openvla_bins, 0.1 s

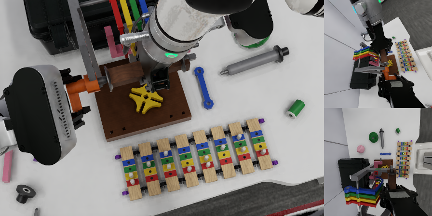R -25 -57 644, -22 17 96, 27 96 -11, 25. L -126 -17 635, 35 -24 91, 23 96 17, 43. Camera 822, 0 -34 -94

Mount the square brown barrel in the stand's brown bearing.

128 128 128 128 128 128 53 128 128 129 140 126 130 118
